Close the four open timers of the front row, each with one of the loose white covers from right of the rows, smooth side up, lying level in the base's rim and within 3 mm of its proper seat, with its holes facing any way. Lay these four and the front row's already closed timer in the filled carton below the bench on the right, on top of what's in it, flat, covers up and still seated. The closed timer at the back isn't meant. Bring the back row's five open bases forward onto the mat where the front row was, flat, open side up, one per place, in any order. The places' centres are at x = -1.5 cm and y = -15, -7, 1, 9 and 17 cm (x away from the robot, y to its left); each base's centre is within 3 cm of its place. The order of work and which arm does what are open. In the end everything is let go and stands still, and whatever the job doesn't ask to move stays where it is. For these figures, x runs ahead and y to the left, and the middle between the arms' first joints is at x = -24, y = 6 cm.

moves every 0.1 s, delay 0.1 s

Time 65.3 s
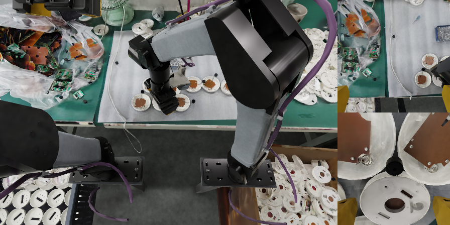C563 R494635328501600500552499415073 L448562343504588548600499495093

hold
hold
R500500500499501500488
R500500500499501500488
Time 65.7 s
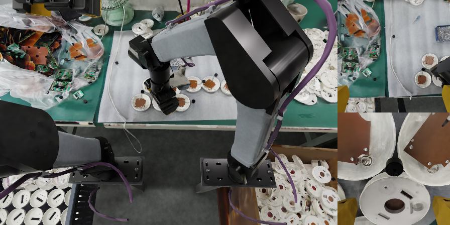C563 R494635328501600500552499415068 L448562343504588548600499495093

R500499500499501500493
hold
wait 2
R500489499499501500486
R500478499
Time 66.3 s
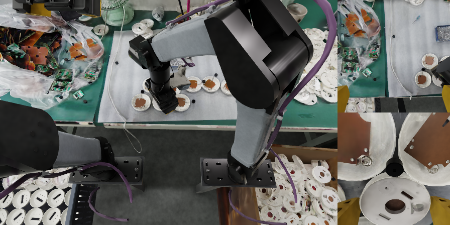C563 R494635328501600499552499415065 L448562343504588548600499495093

R510466497
R518457494
R531462490501502501490
R539470488
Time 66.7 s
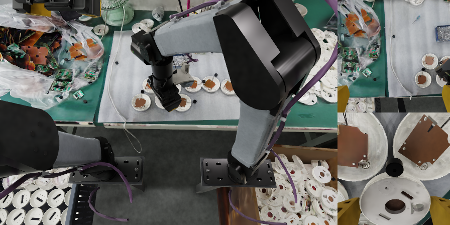C563 R498628329501600499549498413065 L448562343504588548600499495093

R544483484500501501490
R547492483
R545493485499499500490
R544492487500499501490
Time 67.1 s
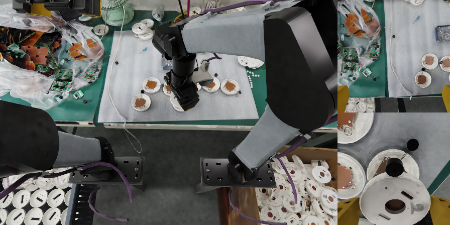C563 R513626326501600498545498411065 L448562343504588548600499495093

R530491489
R530492490
R533494490501497501490
R536495489
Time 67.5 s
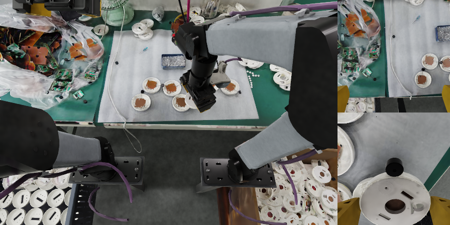C563 R525625324501600498543498410065 L448562343504588548600499495093

R538493490501499501490
R538493490
R530494491500497500490
R531495489500496500490
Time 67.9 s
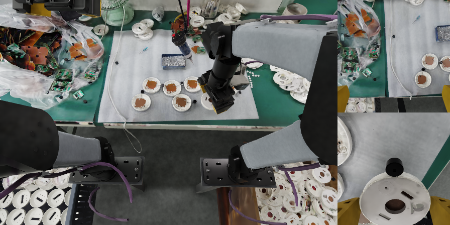C563 R538624323501600498538498408065 L448562343504588548600499495093

R533496490500496500490
R527496490501496500490
R528495491501496500490
R530495491501496500490
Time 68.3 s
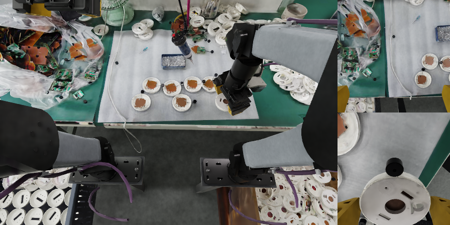C563 R547624322500600498538498408065 L448562343504588548600499495093

R538495489
R541496487501498500490
R539496485501496500490
R537496484501495500490
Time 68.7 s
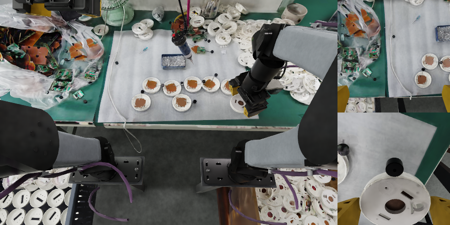C563 R562624320500600498533498406065 L448562343504588548600499495093

R536495482501495500490
R535495480501495500490
R533495477501495500490
R531495476501494500490
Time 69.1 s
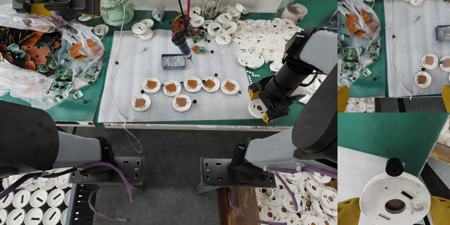C563 R575624314499600498529498404065 L448562343504588548600499495093

R529495474501494500490
R528495472501495499490
R526495470502495499490
R524495469502495499490
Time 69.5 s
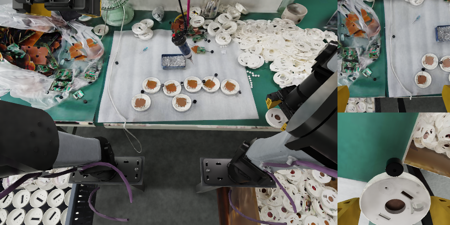C563 R587624305498600498527498404065 L448562343504588548600499495093

R521495467501495499490
R519495465501494499490
R517496464501494499490
R516496463501495499490
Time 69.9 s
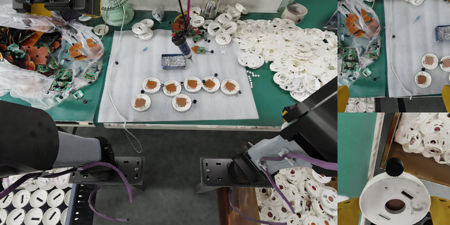C563 R595624294498600498524499403065 L448562343504588548600499495093

R517500465501495498490
R520504467501495498490
R515504478501494498490
R521513485501494498490
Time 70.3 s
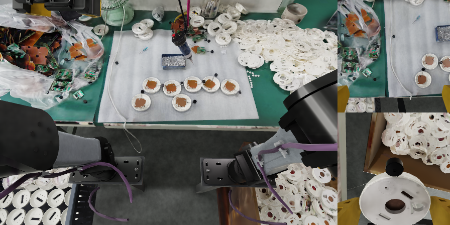C563 R600626281495600499521500402065 L448562343504588548600499495093

R528519490501495496490
R533522490501497495490
R537525494502498493490
R540527499502498491490
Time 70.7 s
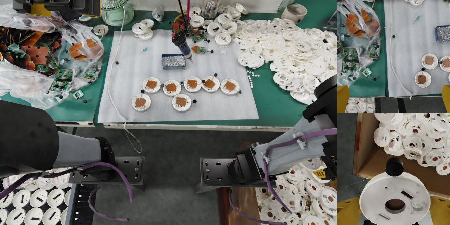C563 R604634277491600498522500403065 L448562343503588548600499495093

R538523503502498491490
R540524504501499491490
R544524504501500490490
R542520504501501490490
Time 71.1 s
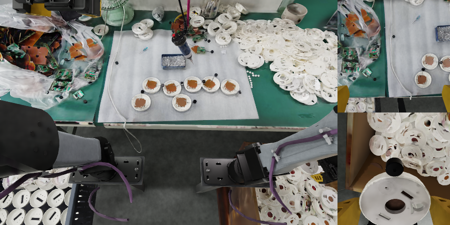C563 R610644277490599498522501403065 L448562343503588548600499495093

R542522503501501490490
R543523502501502490490
R540520502501502491490
R540522502501502491490
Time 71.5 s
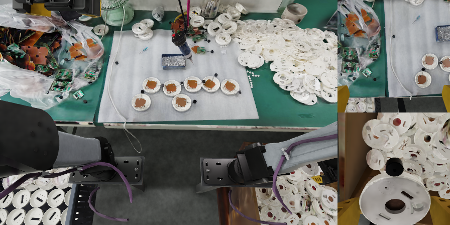C563 R617654276491600499521501402065 L448562343503588548600499495093

R541524503501502491490
R539521503501502492490
R539524503501503492490
R540525502501503492490
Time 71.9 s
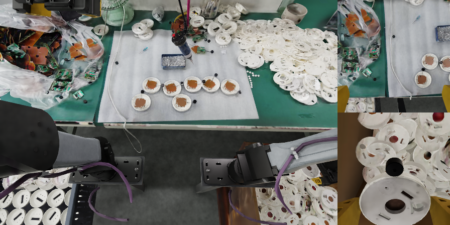C563 R624663276492600499519500402065 L448562343503588548600499495093

R538522502501503492490
R534526502501503493490
R531528502501504493490
R530529503501504494490
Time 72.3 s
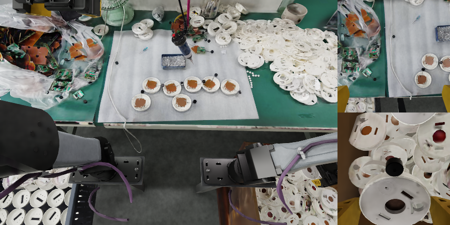C563 R631673276493600499518500402065 L448562343503588548600499495093

R521526502501503494490
R516520502501502494490
R512516502501501493490
R511514503501501494490
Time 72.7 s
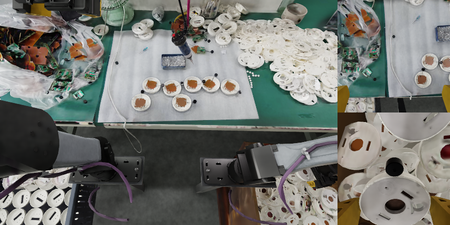C563 R632681276494600499516500401065 L448562343503588548600499495093

R509512503501501494490
R507510502500501495490
R506508502500501496490
R503508502500501496490
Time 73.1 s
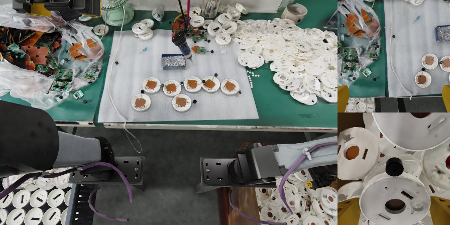C563 R633685276496600499516500401065 L448562343503588548600499495093

R501509502500501497490
R500509502500501497490
R500507502
R501504502
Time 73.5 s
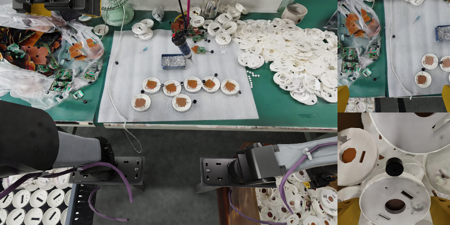C563 R632687276496600499516500401065 L448562343503588548600499495093

R502502502
R502502502
R502502502
R502502502
R501501502
R501501502
R501501502
R501501502
R501501502
R501501502
R501501501
hold
R501501501
R501501502
R501501502500501499519
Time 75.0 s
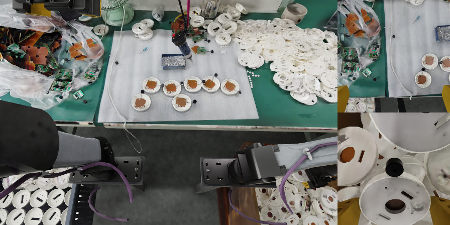C563 R632687276497600499516500401065 L448562343503588548600499495093

R501501502500501499519
R501501501500501499515
hold
hold
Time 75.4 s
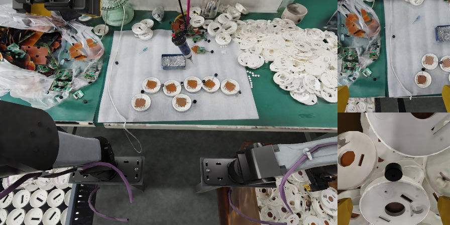C563 R633688276499600499514500401083 L448562343503588548600499495093

hold
R500490501
R500479501
R497461501500499500500
R497442501
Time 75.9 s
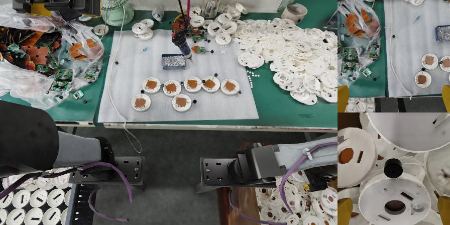C563 R631687275497600499514500401083 L448562343503588548600499495093

R495430503501496498500
R491430505501494498500
R479437505500492501500
R471442506500490503500
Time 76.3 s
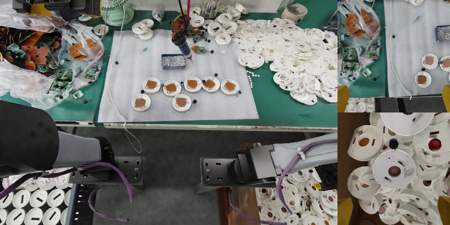C563 R630668276502600500515499401083 L448562343503588548600499495093

R469443506500489503500
R469441506500489503500
R470440506500489503500
R468440505500489503500
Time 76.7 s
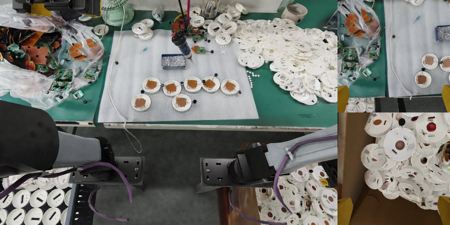C563 R623652278502600500523499403083 L448562343503588548600499495093

R464441505500489504500
R461441504499489504500
R460443507499489505500
R460444510499489505500
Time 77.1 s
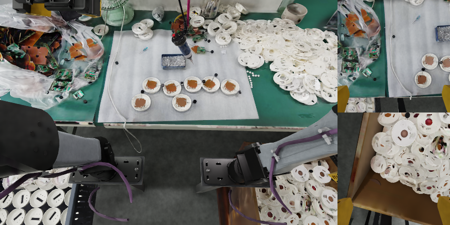C563 R616635280503600500531499405083 L448562343503588548600499495093

R463450520498486504500
R469453530498484501500
R479462537497482497500
R486470539497483494500
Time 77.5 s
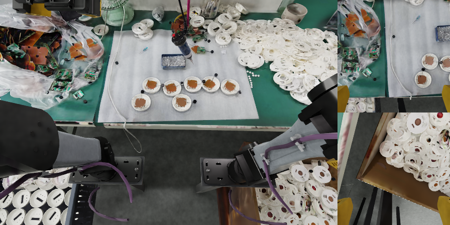C563 R607624289501600498547498412083 L448562343503588548600499495093

R492479539496483493500
R498483540496483491500
R502484528498489492500
R505488530498489492500
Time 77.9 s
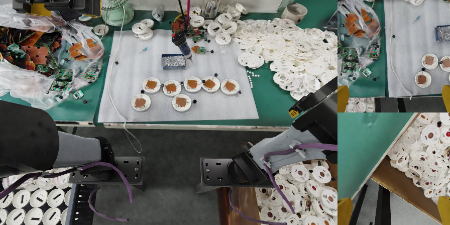C563 R603622302507600495564491424083 L448562343503588548600499495093

R506490534498487491500
R508490535499487491500
R509489541500485490500
R511488543500485489500
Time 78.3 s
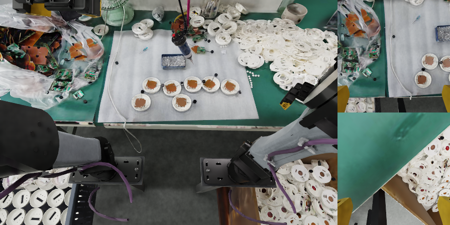C563 R602622310512599491574486434083 L448562343503588548600499495093

R511488539500486489500
R509489543501484489500
R510489544500483489500
R510488541500484490500
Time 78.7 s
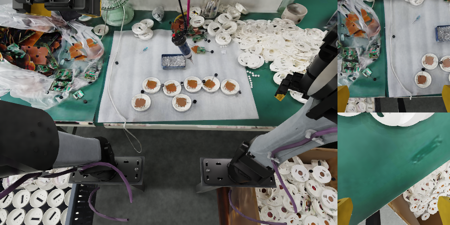C563 R602623321519598490582479447083 L448562343503588548600499495093

R509488544500482489500
R509488545500481489500
R509488541501483490500
R508488545501482490500
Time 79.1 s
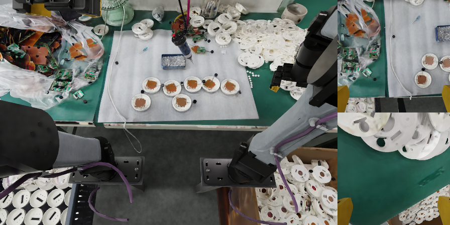C563 R602624333527596492588472462083 L448562343503588548600499495093

R509487543500482490500
R508487543500482490500
R507490538500484491500
R507491532501487492500
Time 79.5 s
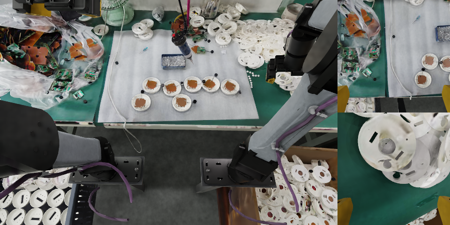C563 R603624344534594494591466477083 L448562343503588548600499495093

R507491529501489493500
R507491526502490494500
R506490524502491494500
R506489521503493495500
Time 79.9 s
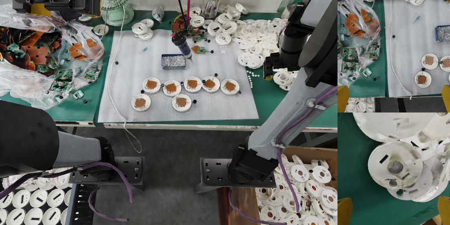C563 R603626348537593495592463485083 L448562343503588548600499495093

R506491517503494495500
R506493514504496496500
R506495511504497496500
R505498509503497497500
